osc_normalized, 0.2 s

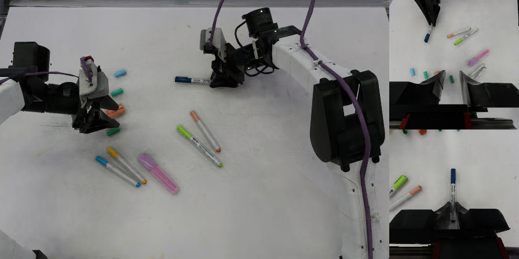R 492 -39 20, 4 80 -60, 100 -6 -1, 10. L 351 186 104, 14 -86 -49, -98 -17 2, 42. Camera 4 1 802, 41 1 -91, 1 -100 -1

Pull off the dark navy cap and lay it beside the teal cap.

[-0.022, -0.004, 0.120, -0.014, 0.023, 0.002, 1.00, 0.000, 0.000, 0.000, 0.005, 0.000, 0.001, 0.08]
